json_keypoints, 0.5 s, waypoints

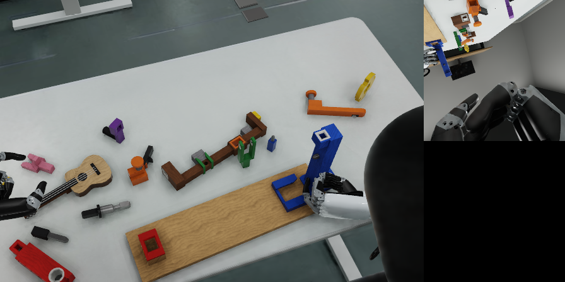R 398 -159 48, 85 13 -52, -18 98 -6, 25, tips -46 123 179, -52 172 196, -52 124 145, -72 130 134, -91 136 124. L 437 356 222, 50 -85 -13, 84 45 29, 50, tips 51 104 186, 54 188 196, 55 125 144, 76 130 135, 96 133 126. Camera -14 172 858, 56 -15 -82, -26 -97 0
{"right": {"points": [296.6, -174.0, 109.6, 402.2, -181.1, 48.8, 394.1, -136.7, 46.3], "thumb": [-46.1, 123.2, 178.5], "index": [-51.6, 172.1, 196.4], "middle": [-52.4, 124.5, 144.9], "ring": [-71.6, 130.1, 133.8], "little": [-90.9, 136.1, 123.7]}, "left": {"points": [376.9, 458.6, 238.3, 467.0, 372.1, 232.5, 407.8, 340.3, 212.2], "thumb": [50.7, 103.9, 185.6], "index": [53.9, 187.6, 195.7], "middle": [55.0, 125.0, 144.0], "ring": [75.9, 129.7, 135.3], "little": [96.2, 133.3, 126.4]}}

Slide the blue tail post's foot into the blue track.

{"right": {"points": [297.5, -174.8, 110.3, 401.1, -169.7, 49.1, 397.6, -150.1, 48.0], "thumb": [-46.1, 122.7, 178.7], "index": [-51.5, 172.7, 196.5]}, "left": {"points": [372.0, 463.1, 232.0, 464.5, 378.1, 225.1, 400.3, 343.9, 203.4], "thumb": [50.7, 104.1, 185.6], "index": [54.0, 187.0, 195.8]}}
